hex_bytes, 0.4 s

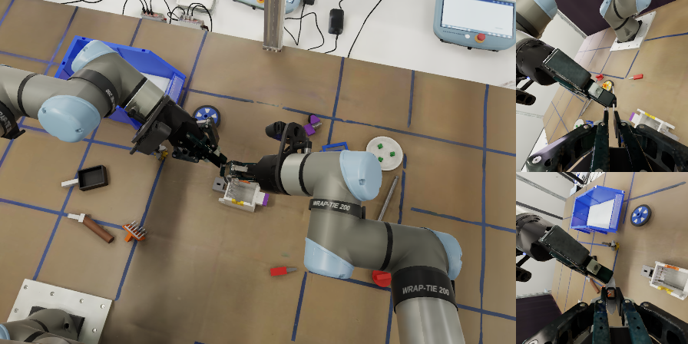R -62 683 219, -73 65 23, 67 74 6, 18. L -83 686 249, 71 56 -43, -69 66 -30, 11. Camera 972, 0 95 31, 100 0 0

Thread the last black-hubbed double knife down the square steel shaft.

7FD7FD8068037F7802FEC8037F08018077FD803BE7
